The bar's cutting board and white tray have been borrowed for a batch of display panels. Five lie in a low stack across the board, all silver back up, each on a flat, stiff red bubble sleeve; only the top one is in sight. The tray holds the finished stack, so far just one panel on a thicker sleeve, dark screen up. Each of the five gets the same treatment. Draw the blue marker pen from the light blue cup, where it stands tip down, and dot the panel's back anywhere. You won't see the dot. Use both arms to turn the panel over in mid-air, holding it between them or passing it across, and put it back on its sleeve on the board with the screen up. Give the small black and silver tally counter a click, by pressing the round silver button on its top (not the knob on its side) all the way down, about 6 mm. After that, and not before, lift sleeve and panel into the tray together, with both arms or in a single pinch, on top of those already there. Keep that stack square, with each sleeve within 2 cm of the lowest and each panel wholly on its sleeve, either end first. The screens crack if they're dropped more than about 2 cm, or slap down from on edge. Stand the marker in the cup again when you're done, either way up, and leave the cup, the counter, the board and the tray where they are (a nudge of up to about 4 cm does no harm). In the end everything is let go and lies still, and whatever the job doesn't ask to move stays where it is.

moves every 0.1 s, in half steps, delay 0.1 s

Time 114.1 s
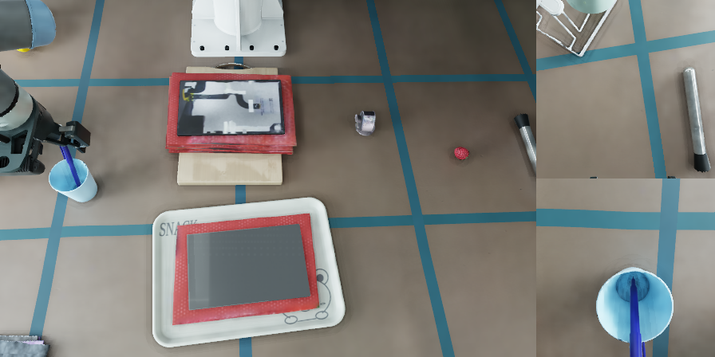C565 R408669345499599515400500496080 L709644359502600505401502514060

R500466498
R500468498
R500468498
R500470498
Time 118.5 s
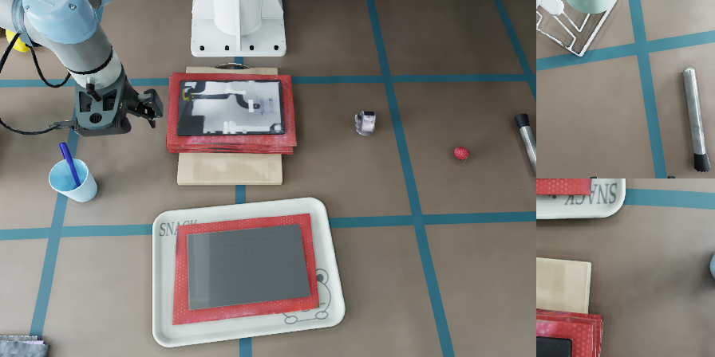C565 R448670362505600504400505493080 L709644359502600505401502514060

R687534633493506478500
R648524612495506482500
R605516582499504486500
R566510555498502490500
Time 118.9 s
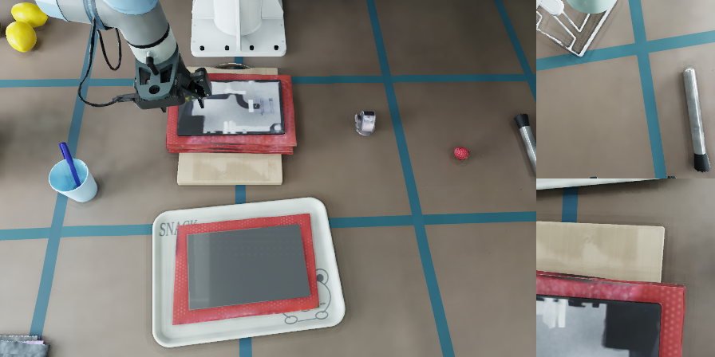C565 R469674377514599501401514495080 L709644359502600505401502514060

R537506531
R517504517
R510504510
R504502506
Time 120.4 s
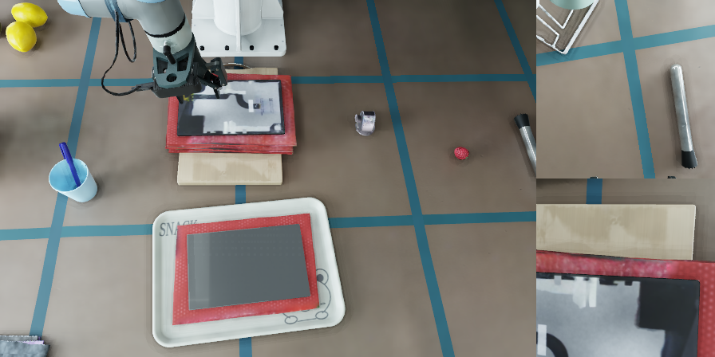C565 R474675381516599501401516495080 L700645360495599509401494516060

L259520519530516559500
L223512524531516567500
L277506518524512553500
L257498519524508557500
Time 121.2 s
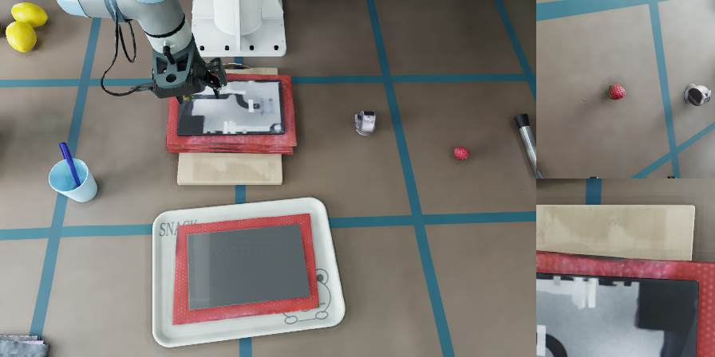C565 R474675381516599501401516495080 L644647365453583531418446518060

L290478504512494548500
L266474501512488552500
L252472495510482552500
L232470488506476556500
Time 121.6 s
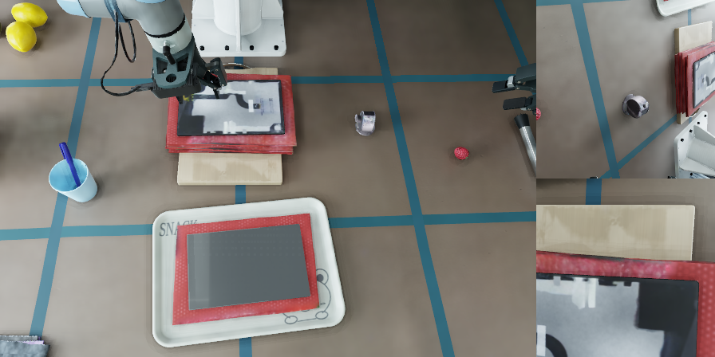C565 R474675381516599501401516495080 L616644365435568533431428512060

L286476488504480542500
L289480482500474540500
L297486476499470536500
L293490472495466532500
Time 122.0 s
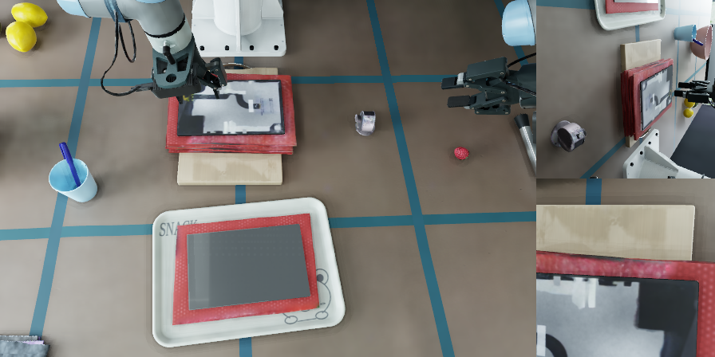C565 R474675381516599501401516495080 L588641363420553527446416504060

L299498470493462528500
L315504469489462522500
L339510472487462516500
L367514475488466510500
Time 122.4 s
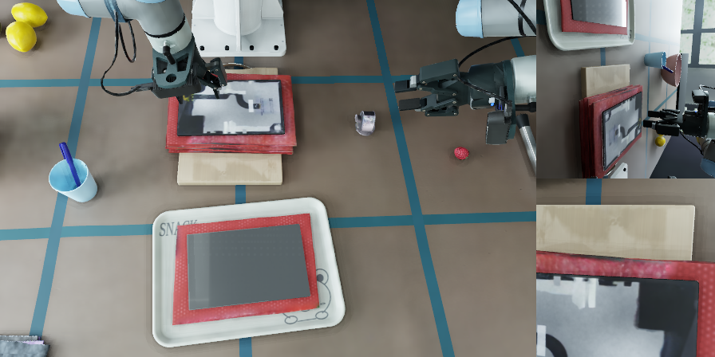C565 R474675380516599501401516495080 L565641360411544512456410499060

L393516480488470506500
L419516485490476502500
L442512490492482502500
L464508495496490500500
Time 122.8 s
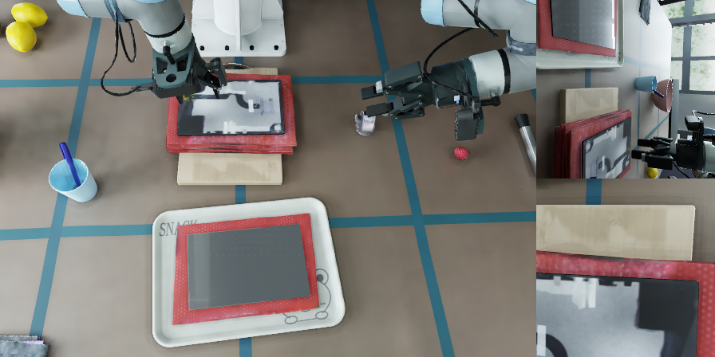C565 R474675380516599501401516495080 L552643357409542499458409498060

L478504497498494500500
L488502500
L494500502
L496498502
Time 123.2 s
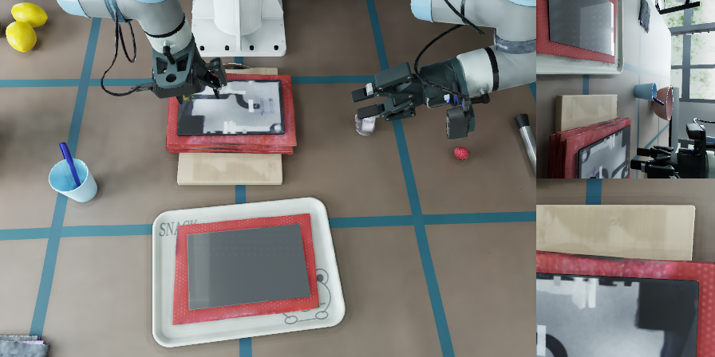C565 R474675380516599501401516495080 L550644357409542496458409498060

hold
hold
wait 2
L480512505
L429544521502498496500
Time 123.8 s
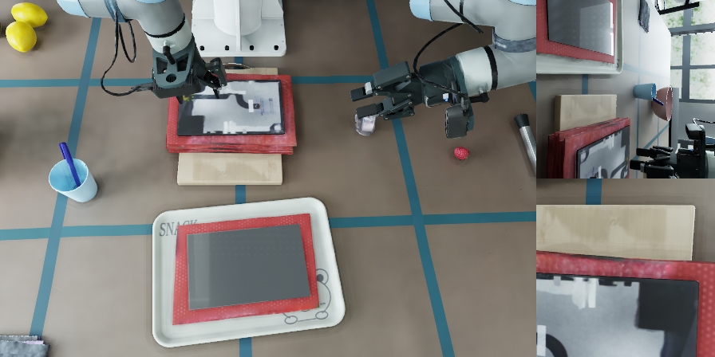C565 R474675380516599501401516495080 L550643357409542496458409498060

L364584553502496488500
L304624593503496480500
L333608584503498482500
L318618615501500476500
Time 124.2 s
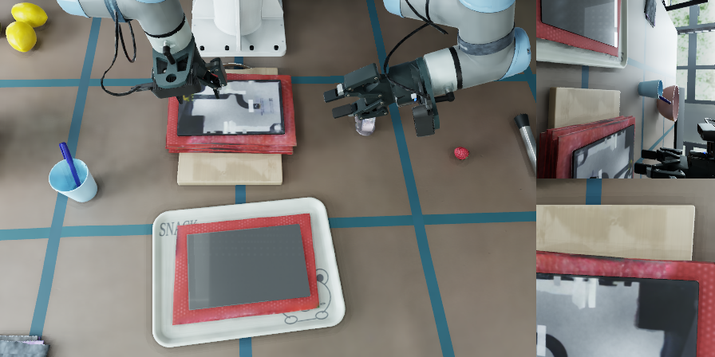C565 R474675380516599501401516495080 L533653364411546496454411496060

L329610630499502474500
L353594623499502476500
L394568594499502480500
L436542562498502488500
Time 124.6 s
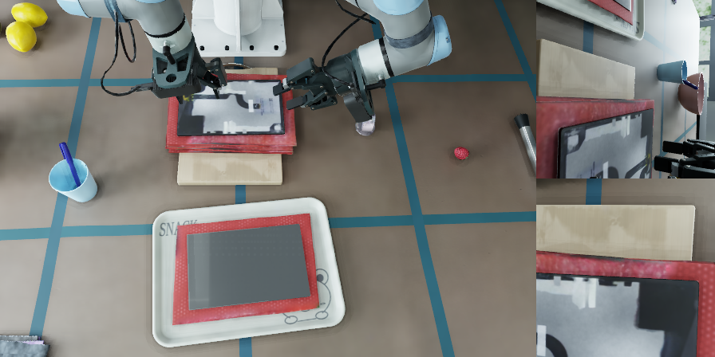C565 R474675380516599501401516495080 L513665378416555496445416497060

L469524535500502492500
L485512515
L496506508
L498504502
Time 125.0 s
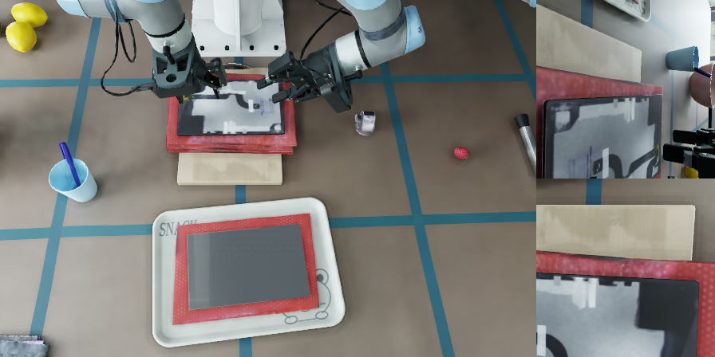C565 R474675381516599501401516495080 L509668382418557497443418497060

hold
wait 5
R500506500 L502506498
R500510500 L502512498
R500514500 L502516498
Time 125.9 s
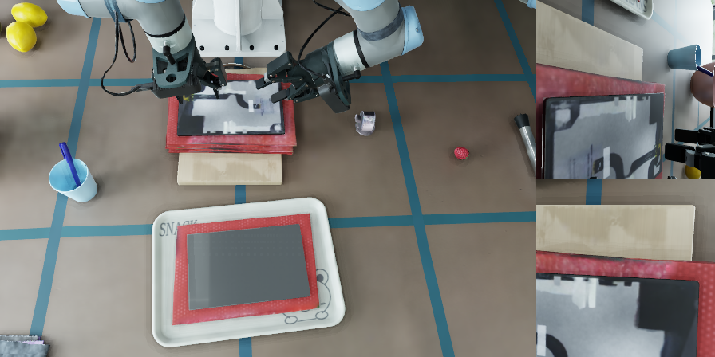C565 R474675381516599501401516495080 L509668382418557497443418497060

R500516500 L502520498
R500514500 L502518500
R498514500 L502518502
R498512500 L502516502
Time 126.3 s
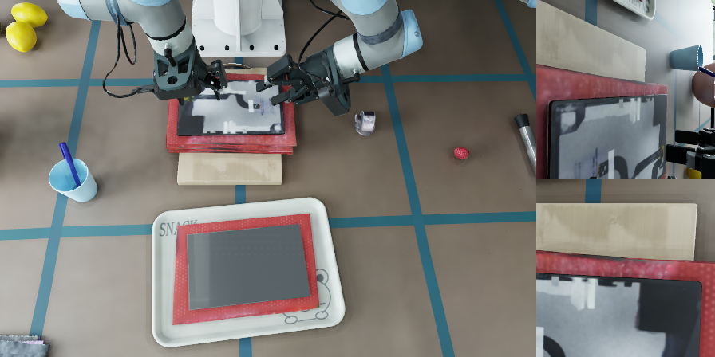C565 R474677381516599501401516495080 L509670382418557497443418497060

R498512500 L500516502
R498512500 L500516502
R498512500 L500516502
R498512500 L500514502
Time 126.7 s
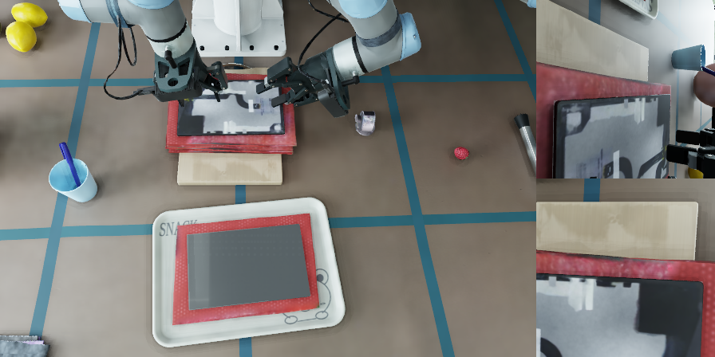C565 R474678381516599501401516495080 L509672382418557497443418497060

R498510500 L502514502
R498510500 L502512502
R498508500 L502508502
R498510500 L500506500
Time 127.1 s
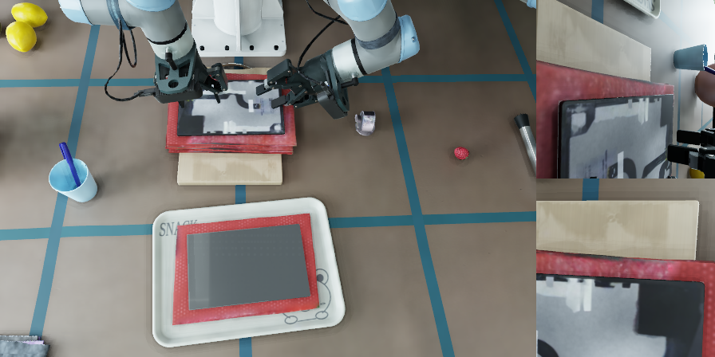C565 R474679381516599501401516495080 L509673382418557497443418497060

R498510500 L500504500
R498510500
R500510500
R500510500
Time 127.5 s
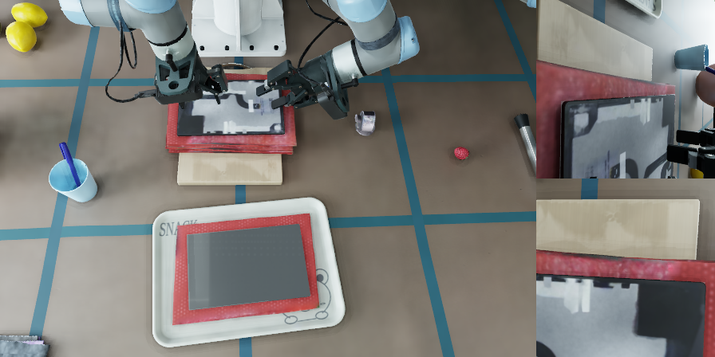C565 R474680381516599501401516495080 L509674382418558497443418497060

R498510500
R498510500
R498510500
R498508500
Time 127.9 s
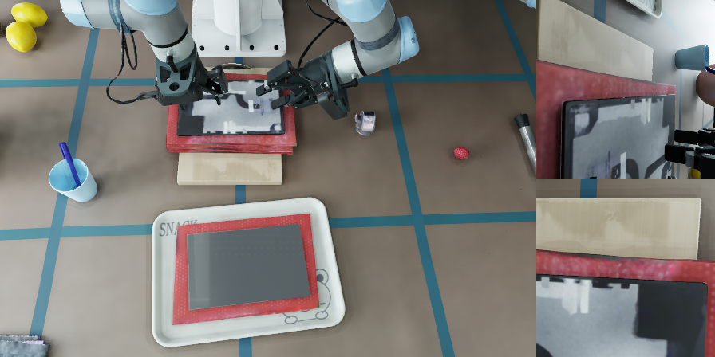C565 R474681381516599501401516495080 L509674382418558497443418497060

R498506500
hold
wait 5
R500502500 L500502500
L500504500
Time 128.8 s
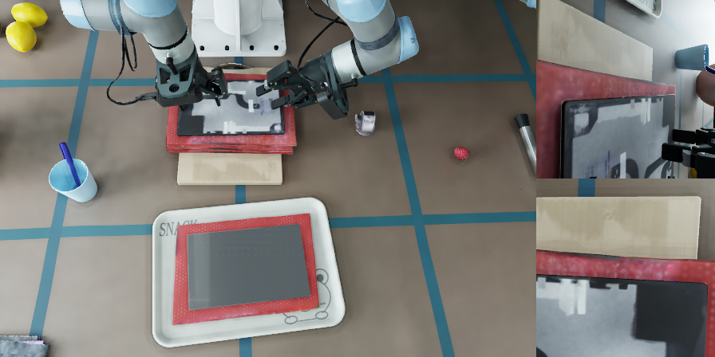C565 R474682380516599501401516495081 L509674382418557497443418497060

R500504500 L500506500
L500506500
L500504502
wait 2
R500504500 L500504502
R500506500 L500506502
R500506500 L500508502
R500506500 L500508502
R500506500 L500506502
R500504500 L502506502
R500504500 L502506502
R500504500 L502506502
R500504500 L502506502
R500504500 L502506502
R500504500 L500506502
R500504500 L500506502
R500504500 L500506502
R500504500 L502506502
R500504500 L502506502
R500504500 L502506502
R500500500 L502500502
R500494500 L500494502
R500488500 L500488502
R500482500 L502482502
R496484500 L506486492500500494500
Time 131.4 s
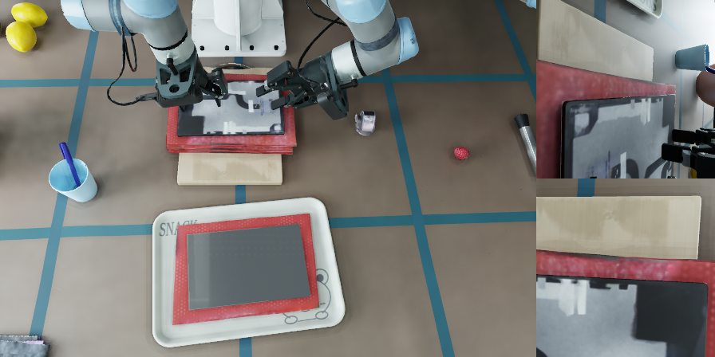C565 R474682381516599501401516495081 L509674382418558497442418497060

R496486500 L511490480501500486500
R492488498 L517496469499500480500
R488492498 L521502463499500474500
R486494497 L524506459501500470500
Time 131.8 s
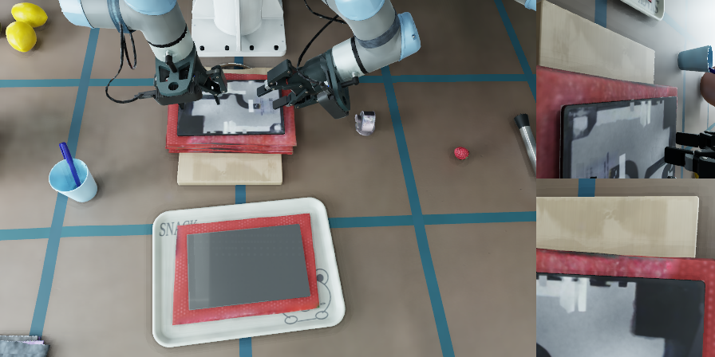C565 R473681381516599501401516495081 L510673380422562497438422497060

R488496496 L523506461501500472500
R488496496 L524506459501500472500
R488496496 L524506459501500472500
R488496496 L526508457501500470500
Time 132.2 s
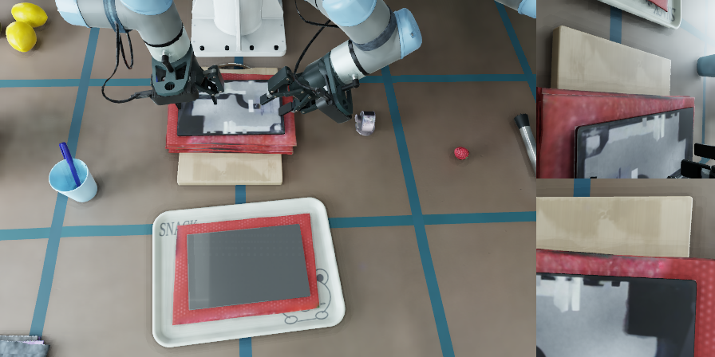C565 R472681381516599501401516495081 L513674375430571497429430497060

R488496498 L524506459501500472500
R488496498 L524506459501500472500
R488496498 L524506459501500470500
R488496496 L526506457501500470500
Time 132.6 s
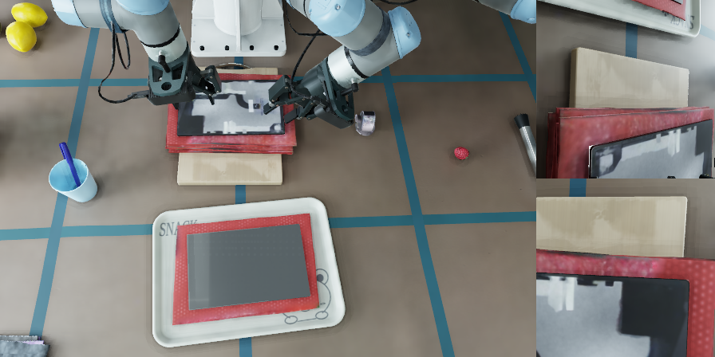C565 R470681381516599501401516495081 L516675370439579497421439497060

R488496496 L523506461501500472500
R488496496 L523506461501500472500
R488496496 L523506461501500472500
R488496498 L523508461501500474500
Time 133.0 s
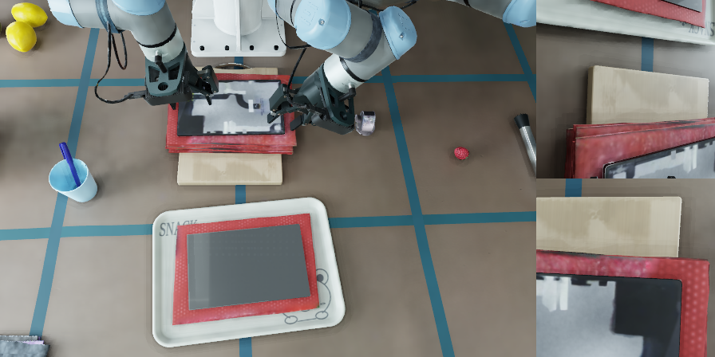C565 R469681381516599501401516495081 L518676366449586498414449496060

R488494498 L525510461501500476500
R488494498 L525516465501500484500
R488494496 L523520467500500490500
R492502496 L519524475
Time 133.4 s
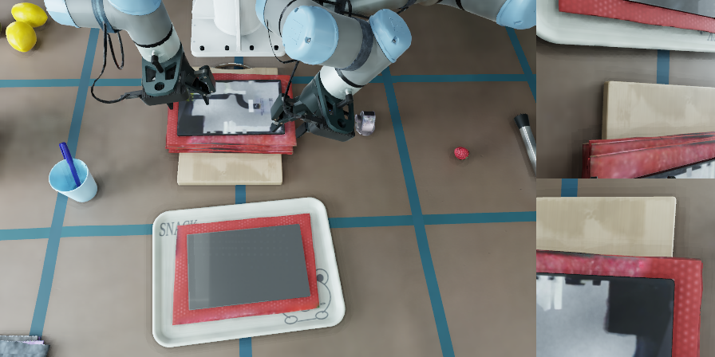C565 R467681381516599501401516495081 L521677362457590498410457496060

R494510496 L513526482
R498514496 L504524488
R500516498 L500522494
R506512498 L492516496
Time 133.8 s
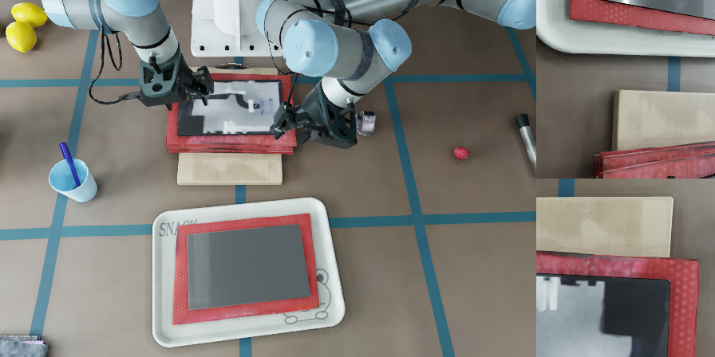C565 R466682380516599501401516495081 L523680360458591498410457496060

R512508500 L486510497
R518504501 L480506499
R524500501 L478504499
R534500501 L484502499
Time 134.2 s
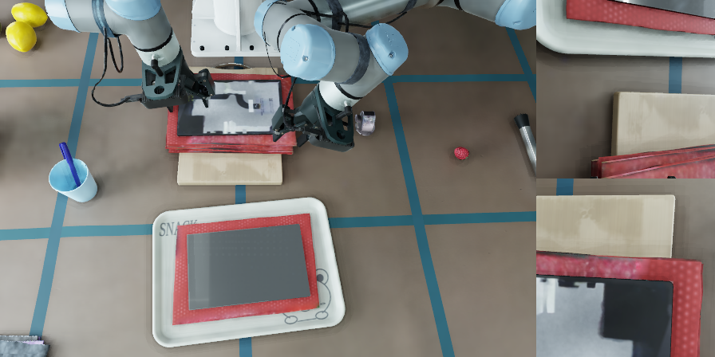C565 R468683380516599501401516495081 L521681359458591498410458496060

R540498502 L488502500
R546498502 L492500500
R540498502 L496500500
R540498502
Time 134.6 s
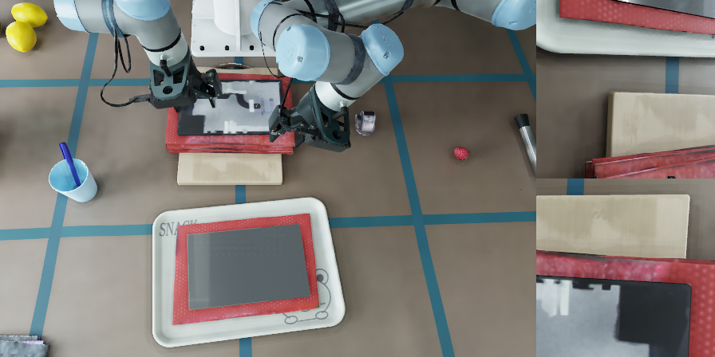C565 R472683380516599501401516495081 L520682359458591498410458496060

R540498502
R544498502
R548498502
R550498502
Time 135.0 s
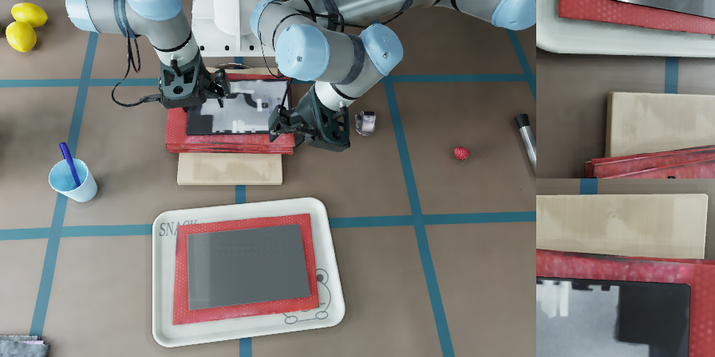C565 R477683381516599501401516495081 L520682359458591498410457496060

R542498502
R532498501
R520498501
R512498500
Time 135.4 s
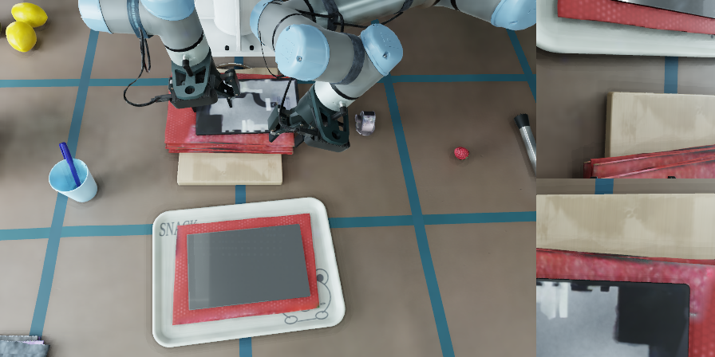C565 R481683381516599501401516495081 L520682359457590498410457496060

R508498502
R506496502 L512500500
R504496502 L524500501
L536500501
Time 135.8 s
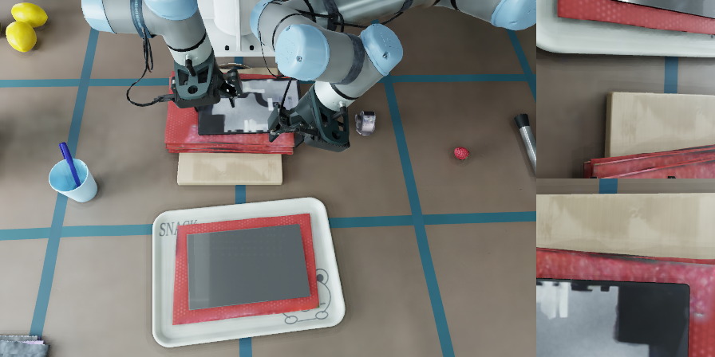C565 R482683381516599501401516495081 L520682359457590498410457496060

L542500502
L546500500
L546500500
L538498505
